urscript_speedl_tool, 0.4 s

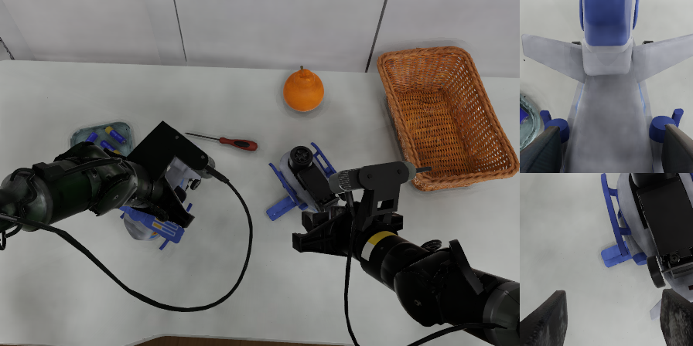R 91 613 265, -42 69 59, 91 29 30, 45. L -154 640 321, 10 92 38, 79 16 -59, 55. Camera 761, 0 88 48, 100 0 0

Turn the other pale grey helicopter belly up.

speedl(in_tool([0.078, -0.128, 0.023, 0.37, -0.60, 0.83]), a=5) # right
rq_move(139) # right
speedl(in_tool([-0.005, -0.024, -0.001, 0.13, 0.79, 0.74]), a=5) # left
rq_move(217) # left
